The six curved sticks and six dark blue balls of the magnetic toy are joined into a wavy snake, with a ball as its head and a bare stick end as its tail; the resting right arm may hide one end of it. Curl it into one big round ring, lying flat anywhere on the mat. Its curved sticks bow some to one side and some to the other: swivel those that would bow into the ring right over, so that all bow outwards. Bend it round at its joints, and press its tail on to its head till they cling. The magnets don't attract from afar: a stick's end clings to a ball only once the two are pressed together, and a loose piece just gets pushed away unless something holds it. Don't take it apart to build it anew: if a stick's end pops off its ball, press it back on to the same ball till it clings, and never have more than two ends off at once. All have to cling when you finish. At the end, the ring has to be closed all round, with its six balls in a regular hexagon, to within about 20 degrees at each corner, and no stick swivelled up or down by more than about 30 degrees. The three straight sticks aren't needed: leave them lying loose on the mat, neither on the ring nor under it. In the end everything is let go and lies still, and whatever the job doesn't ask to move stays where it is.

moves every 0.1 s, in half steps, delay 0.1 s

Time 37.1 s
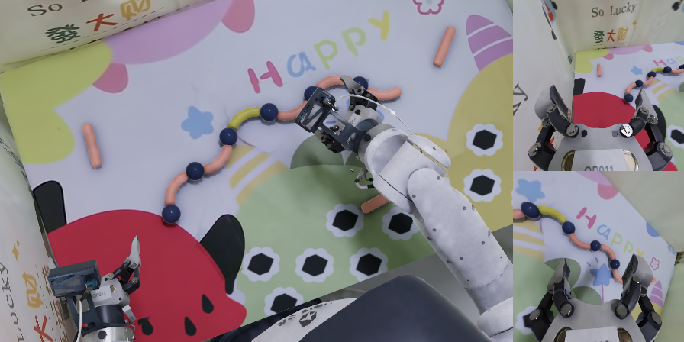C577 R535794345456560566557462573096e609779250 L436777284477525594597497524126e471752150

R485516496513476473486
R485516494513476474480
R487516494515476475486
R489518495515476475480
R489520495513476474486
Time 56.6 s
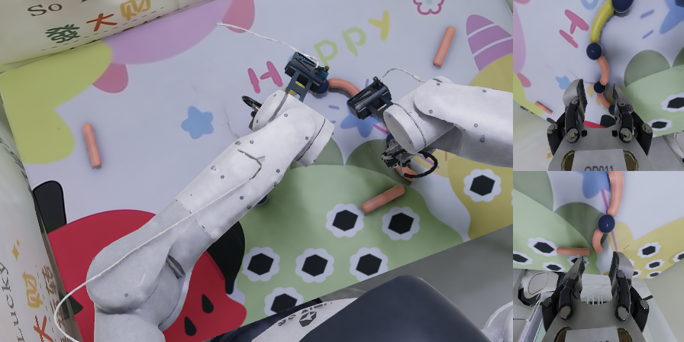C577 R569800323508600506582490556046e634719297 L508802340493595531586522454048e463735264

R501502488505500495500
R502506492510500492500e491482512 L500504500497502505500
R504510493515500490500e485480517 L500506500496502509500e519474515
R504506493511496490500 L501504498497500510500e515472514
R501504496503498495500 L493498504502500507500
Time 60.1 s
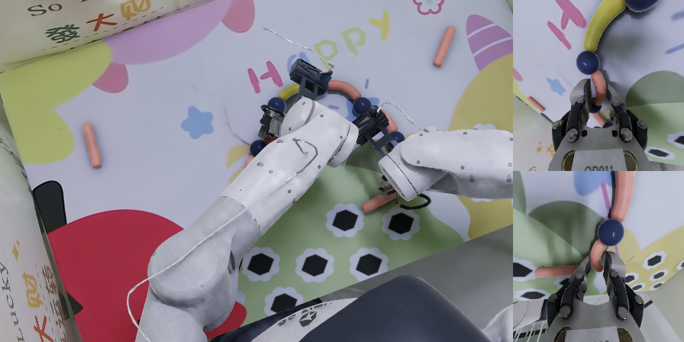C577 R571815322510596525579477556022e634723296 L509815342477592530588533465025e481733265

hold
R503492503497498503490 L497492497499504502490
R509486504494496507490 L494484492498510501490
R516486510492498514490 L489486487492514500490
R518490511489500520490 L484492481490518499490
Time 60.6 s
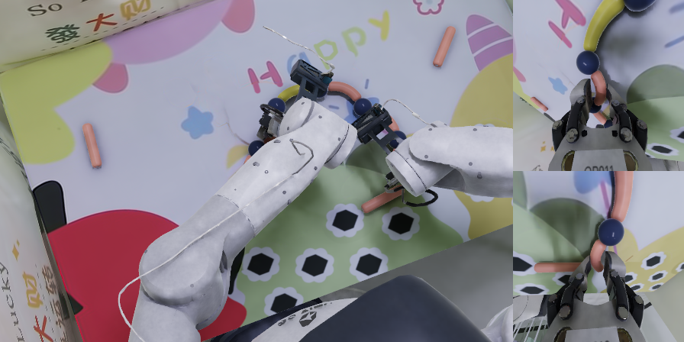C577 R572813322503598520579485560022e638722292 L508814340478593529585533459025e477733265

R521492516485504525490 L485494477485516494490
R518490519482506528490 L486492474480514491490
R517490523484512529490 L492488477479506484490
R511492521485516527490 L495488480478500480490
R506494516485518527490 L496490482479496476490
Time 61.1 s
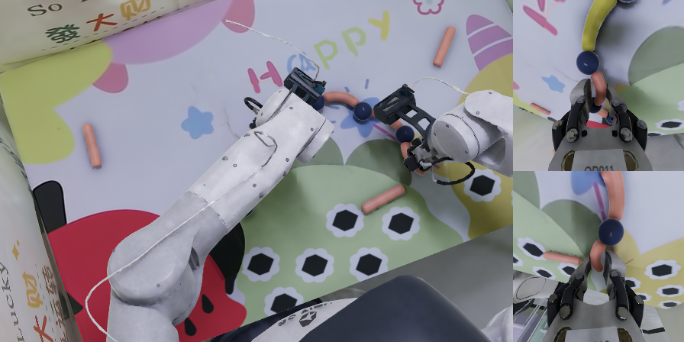C577 R575811324481598506582513556022e645719284 L505812335489598515583518446025e468732266

R502494515485518527490 L498490485480492474490e481486503
R502496515487520527490 L500492484478488474490e484488504
R500496516487522526490 L494492490481488476490
R498498516487522526490 L497494489482486473490
R495498519488520528490 L500496485483484471490
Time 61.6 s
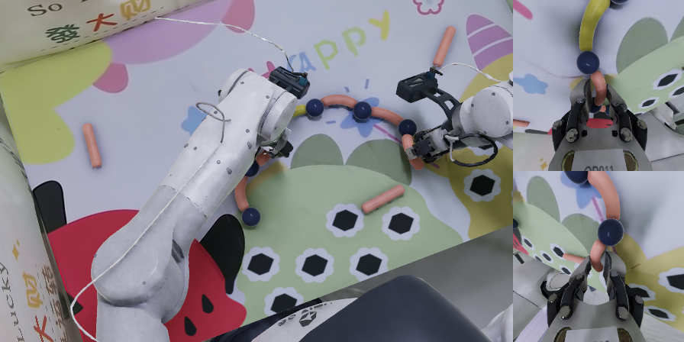C577 R574809327456590498582542538022e648719280 L506811330513599497587487452025e464730266

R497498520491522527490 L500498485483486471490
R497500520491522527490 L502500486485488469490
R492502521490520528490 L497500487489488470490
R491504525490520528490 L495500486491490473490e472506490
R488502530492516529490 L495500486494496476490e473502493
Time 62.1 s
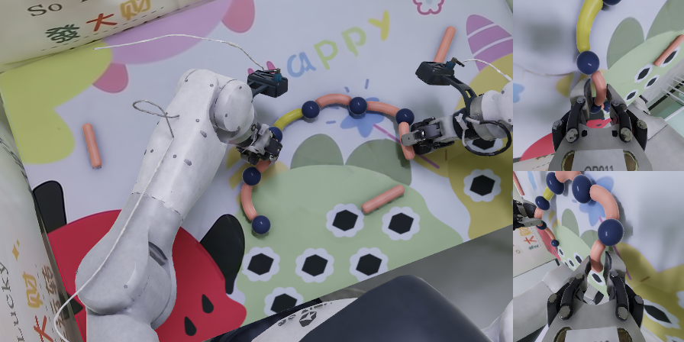C577 R571807333432574501572566519022e647720280 L506811327540591488584458465024e459733264

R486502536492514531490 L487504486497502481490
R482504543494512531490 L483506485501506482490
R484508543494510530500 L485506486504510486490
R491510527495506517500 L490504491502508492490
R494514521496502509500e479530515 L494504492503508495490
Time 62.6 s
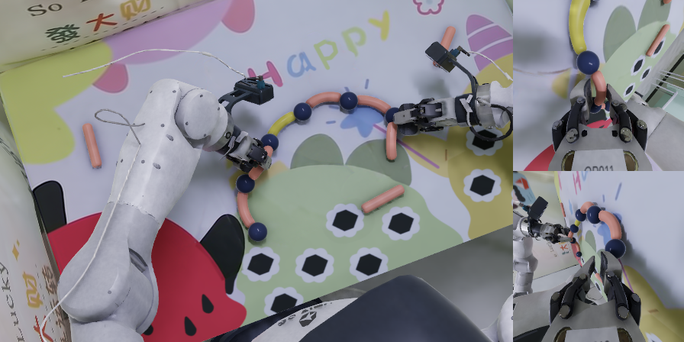C577 R567806343414551506552585508008e642724287 L503812324553584486575446461024e454735261

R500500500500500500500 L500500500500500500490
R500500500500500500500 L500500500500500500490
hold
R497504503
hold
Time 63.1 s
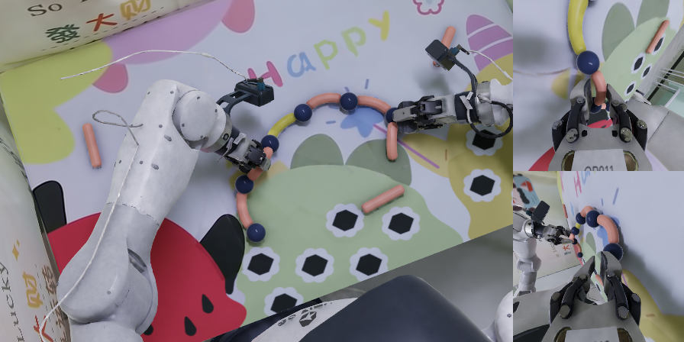C577 R567806344413550505550586507008e641727288 L503812323553583485573446459024e454735261

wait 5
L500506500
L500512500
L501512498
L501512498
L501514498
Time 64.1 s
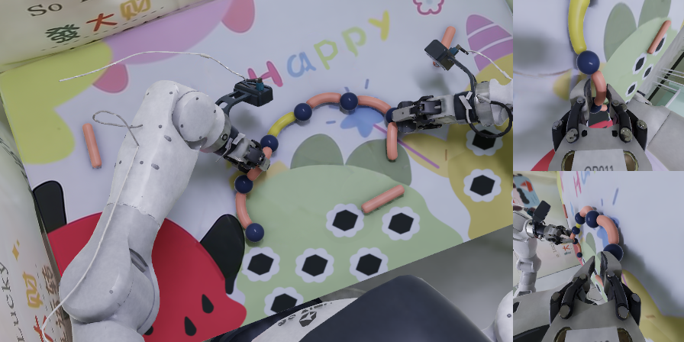C577 R566807344413550505550586507008e641727288 L503814324554583486573445459024e454735261

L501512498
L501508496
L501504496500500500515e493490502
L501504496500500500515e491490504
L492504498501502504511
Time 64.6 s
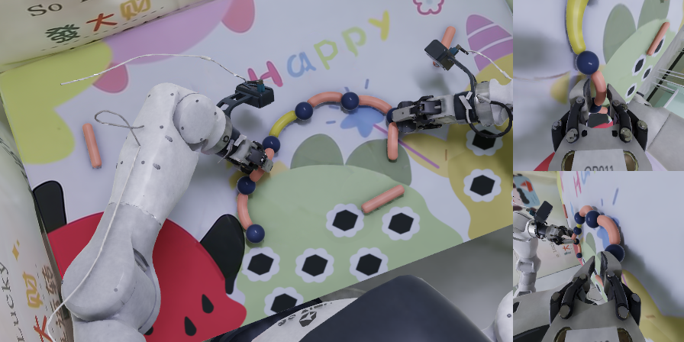C577 R566807344413550505550586507008e641727288 L504815323555582486572444459031e455735262

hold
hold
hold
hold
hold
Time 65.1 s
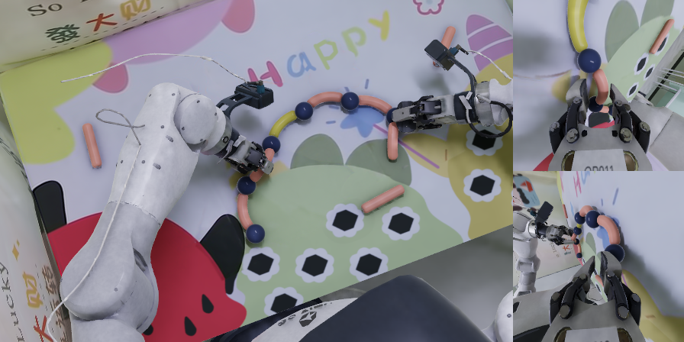C577 R566807344413550505550586507008e641727288 L503815323554583485573445459038e454735262

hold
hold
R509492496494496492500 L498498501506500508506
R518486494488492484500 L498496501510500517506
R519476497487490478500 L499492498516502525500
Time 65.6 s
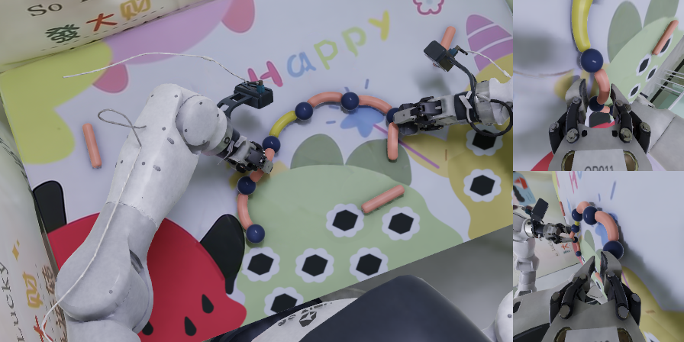C577 R568806342416555499555584504008e641726288 L502815324548587489577452458043e451733261

R517476492484488475500 L499490498520502528500
R508474492482488475505 L502490494519504530500
R506476491482488473505 L502490494519504530500
R501476490482490473511 L503490495519504530500
R499476489483492471509 L501492496521502530500
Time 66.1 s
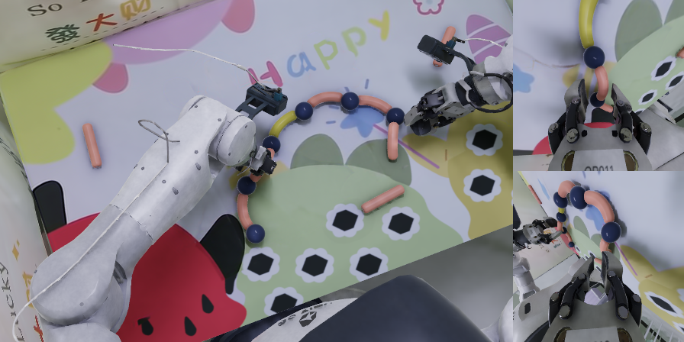C577 R571801340432571482573569497013e640723291 L501812324525597504586480452043e445730261

R497478489483492469513 L505494495521502530500
R495480488483492469509 L506496493519504530500
R494484490485494469513 L508496492517504529500
R494486492488496468509 L506496491519502532500
R493490494495498465516 L506498493519502532500
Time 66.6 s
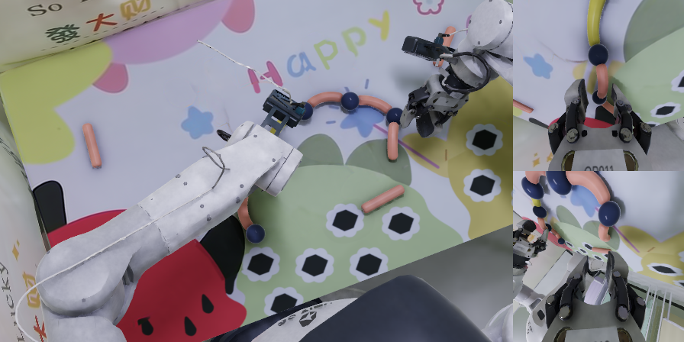C577 R570797337460584465591541492034e634720297 L501809323494597524586517452043e449726264

R491494496501500463512 L508500494519504530500
R490498497513500468509 L505500495519502532500
R489504501522500473500 L506500493519502532500
R494508500528498479500 L505500495519502532500
R496510499533496484500 L501502496519502532500e568482518
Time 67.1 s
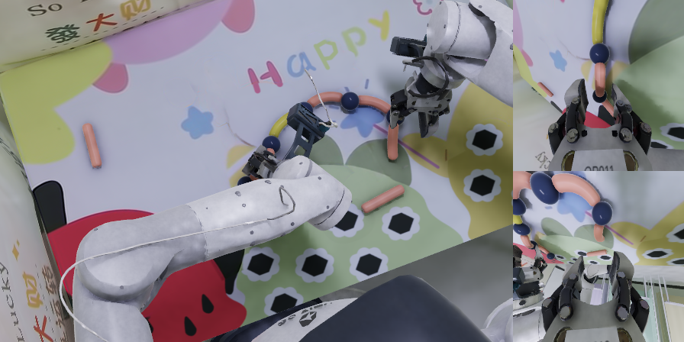C577 R568797337483595475598516494047e631718300 L502808322470587539578546457043e459723268

R499510498529496491500 L502502499516502527500e563484512
R497508495524494496500 L498500499514502524500
R501504496513496497500e508492492 L498500501509500515500
R501500496e502492501
R504500501
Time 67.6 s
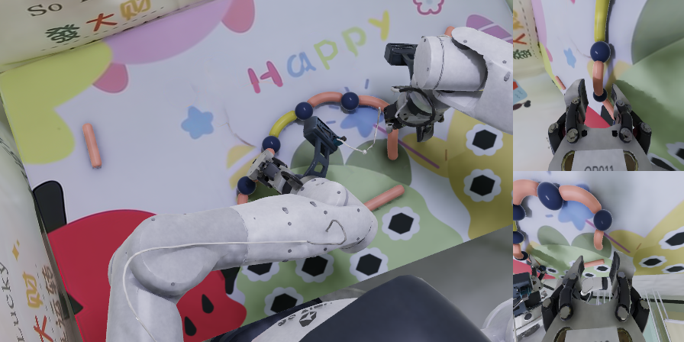C577 R567799336490599494599510500048e634717297 L503808321455575548567564463043e471721270

hold
hold
R497530495513500497489 L497504505498500499493
R492558492526502495489 L496508509494500498493
R495544480514500495493 L497508505497498497495
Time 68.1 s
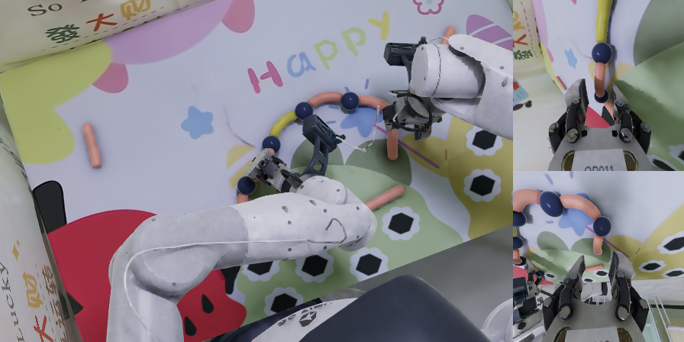C577 R566803337491600503600509500041e635718297 L503808322455576548567564462039e471721270

R496534482505500497500 L497506503497498497500
R496540499509502498500 L497508505
R496540493504500499495 L496508507497498497500
R498528493500498500495 L497510503
R500514500500500500492 L499506502497498497491
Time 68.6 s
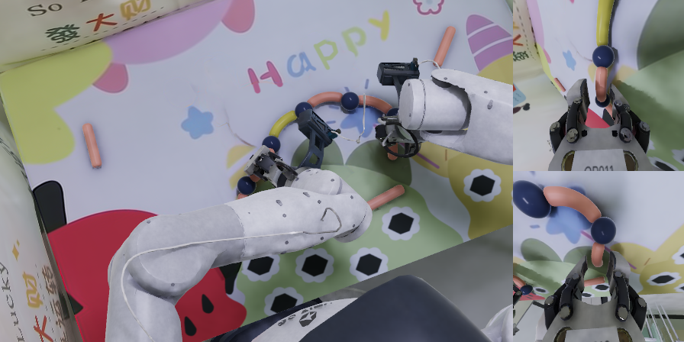C577 R565814334493599510600507501034e634722296 L501810324456577545568562461036e471722270

R502504501500500500494 L501504498498498499491
R500500500500500500477 L502500501498498499476
R500500500500500500480 L502502499498500499480
R502492501500500500488 L501494498501500498489
R502486501500500500488e499484504 L503488497501500498490
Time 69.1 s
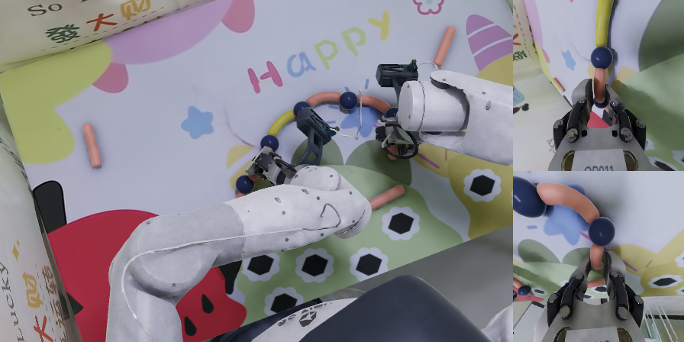C577 R565814334493599509600507501021e634722296 L501810324456578544569561461019e471722270

R499484502502496501488e501482502 L499482504497502503490e509478506
R498484506504490501490 L496482509496504509490e516474508
R495488503504486509490 L490482516491506512490
R493492502507484514490 L486488515483504510490
R498496501505486520490 L488488515478496498490
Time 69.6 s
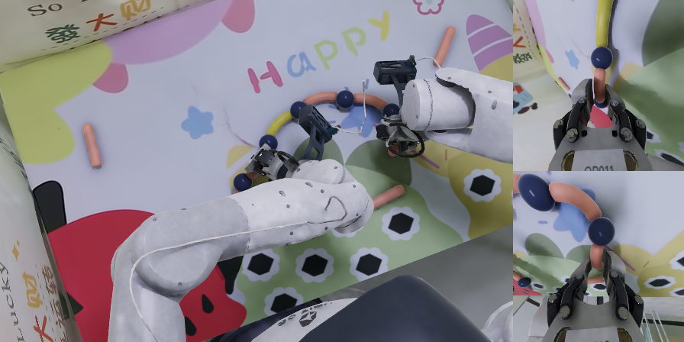C577 R564811335487599511599512509021e636719295 L500807325453579540564562454019e473719271

R496496501504488526490 L493488513473488487490
R502498501502496525490 L495488511474482481490
R502498501500500523490 L496492509477480477490
R504498501501500521490 L499496504478478474490
R504498501501502519490 L499498502480478472490e491494502
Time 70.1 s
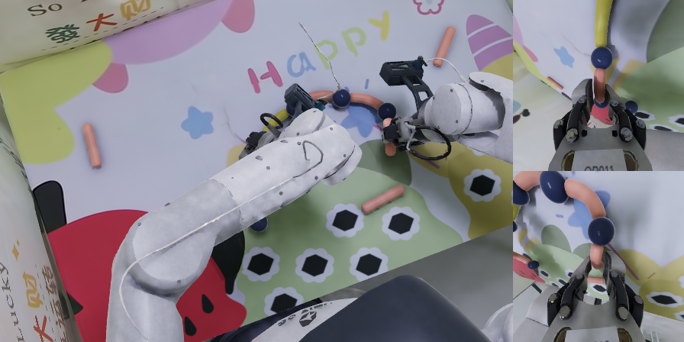C577 R563810335465593512593533517021e642719288 L498805327462591515576541450019e472718271

R506498502499502518490 L501498502482478473490e491492502
R506498502499502518490 L496494507486478476490
R506500502500504516490 L498496506486476474490
R506502500500504516490 L501500502487476472490
R506502500500504516490 L502502501487476470490
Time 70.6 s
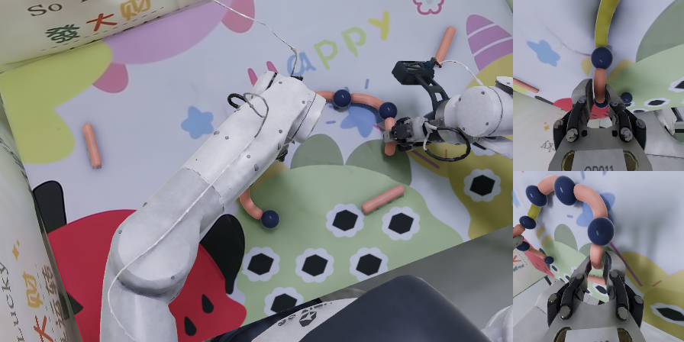C577 R564809335450585513586548516021e646719283 L499806327485599495592512463019e469719270

R509502498500504516490 L502502501489476470490
R509502498500502516490 L503502503492476469490
R509504498498502514490 L504502501492476469490
R508504500498504514490 L504504501494476469490e470506494
R508504500500504515490 L505504503494476469490e469506492
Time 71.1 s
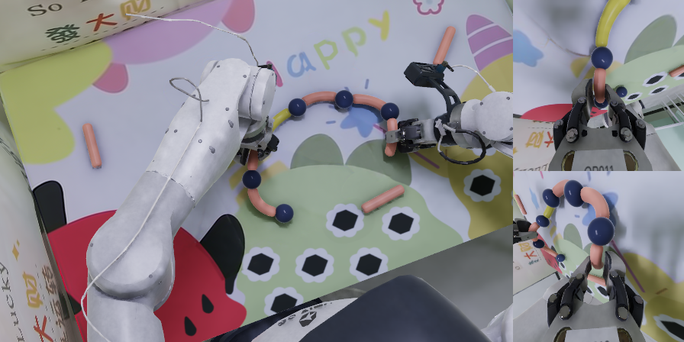C577 R564809334436576513577562515021e648719280 L501807326519597485597479486019e461723268

R509504498498502514490 L497504505497478472490
R509504498498502514490 L501504504498476468490
R508504500499500512490 L505504503498476468490
R508504500499500512490 L507504504500478469490
R506504500498500514490 L509504506502478468490
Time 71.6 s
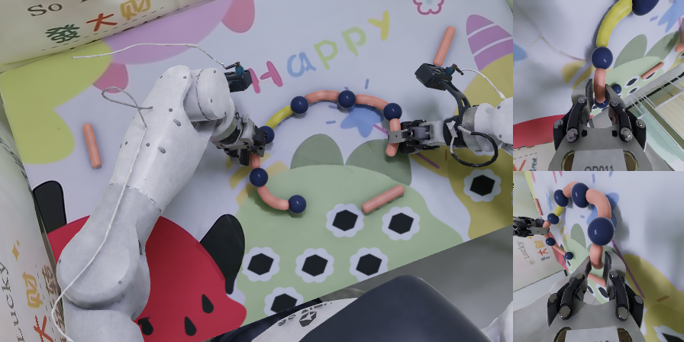C577 R566808334426566514568572514021e648720280 L501809327546589491589455506019e452728264

R505506497498500514490 L509506506502476468490
R506506500497498512490 L510506509504476468490
R506506500497496510490 L510506511508476469490
R504504501497494510490 L510506515510476470490
R504506499496492509490 L510506517512478470490
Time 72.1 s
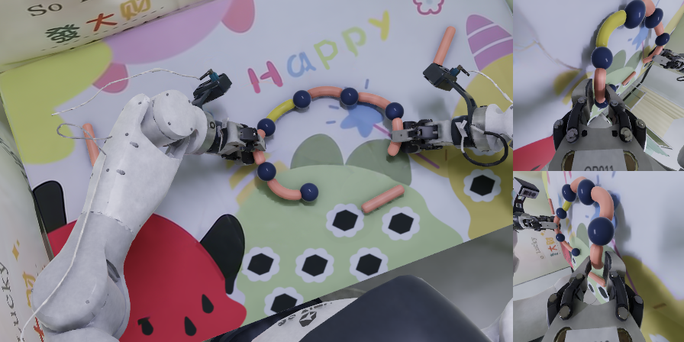C577 R567809334419558511559579514021e647721282 L503811329566575506573434519019e445735258

R503506503494488507490 L512506526515476473490
R503506505494486507490 L510508532517476475490
R502504507497492503490 L508504519510486486490
R503508505498492499490 L504506516508490494490
R501506504496490499490 L505504522510492494490
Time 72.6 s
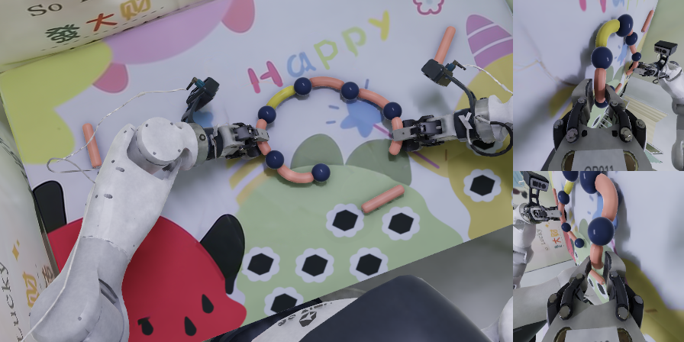C577 R568810335416554501553583516021e643724287 L506814335576560527556420521019e443743251

R498506506496490499490 L503508519507492496490
R498504506498492499490 L504506518507492498490
R499502504 L503502511505496497490
R499504504500496500490 L502502509505498497490
R499504502498494499490 L501504511504496499490
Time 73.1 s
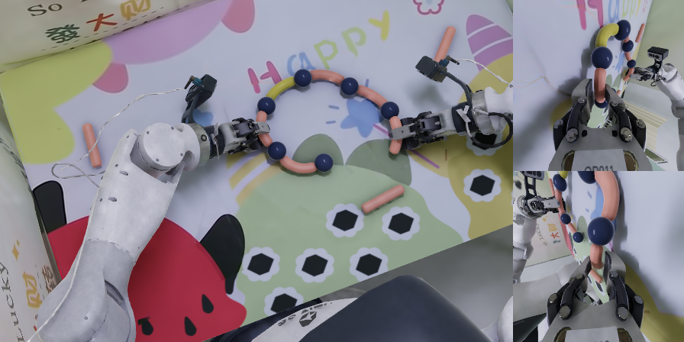C577 R568811336416554493552583518021e639725290 L506816339576556535553417518019e445744251

R499506504 L503506513504494499490
R499506504498496499490 L503504513504496499490
L502502507
L501500504
hold
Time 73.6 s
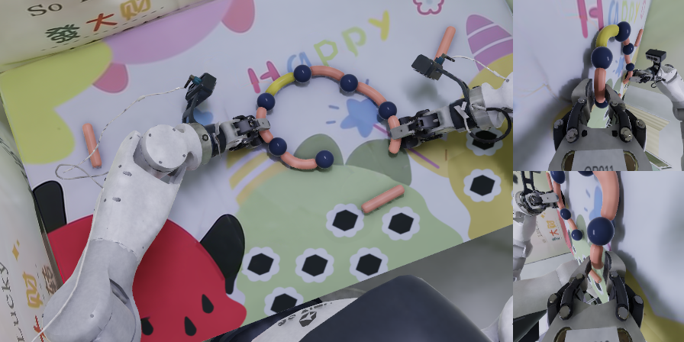C577 R567812337416554490552583519021e637726292 L506817341574555538553417518019e447745251

hold
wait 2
R500502500496498499490 L502500501
R499504502492498498490 L502504501
R499506504492500498490 L500506500
R499506502492500500490 L500506500
